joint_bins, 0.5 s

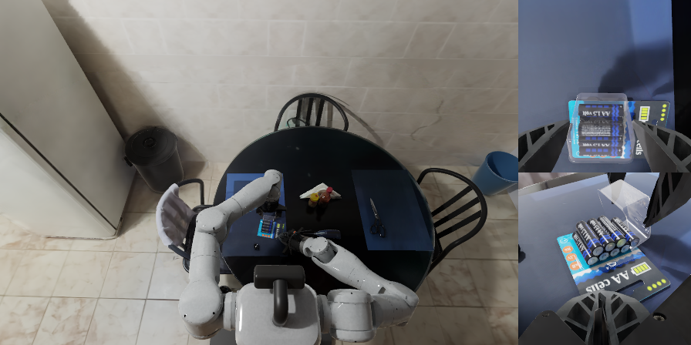R joints -74 -39 35 -106 40 19 4, 394 -48 12, 49 63 -60, 79 -61 0, 0. L joints 14 -84 2 -51 -164 53 79, 473 11 54, -11 2 -99, -17 -99 0, 54. Camera -139 45 1331, 56 1 -83, 2 -100 0

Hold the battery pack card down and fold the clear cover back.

128 128 128 128 128 128 128 0 122 119 140 146 115 138 124 234
